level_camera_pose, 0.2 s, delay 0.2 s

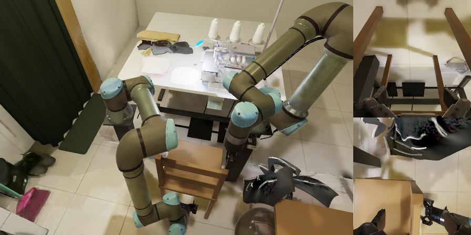R 218 818 432, 0 100 -1, -22 -1 -98, 87. L 56 1292 413, 17 71 68, -97 1 24, 88. Camera 959, 0 78 63, 100 0 0
R554705358500600499478499402087 L514823353517571568403501524088

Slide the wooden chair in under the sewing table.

L514824354517570569403500524088
